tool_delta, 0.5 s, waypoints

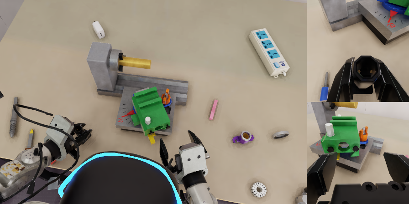R 57 595 207, -29 21 93, 96 1 29, 70. L -187 651 254, 54 49 69, 79 0 -61, 24. Camera 710, 0 89 46, 100 0 0

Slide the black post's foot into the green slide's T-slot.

R518444494521524497501 L599550535459499524476
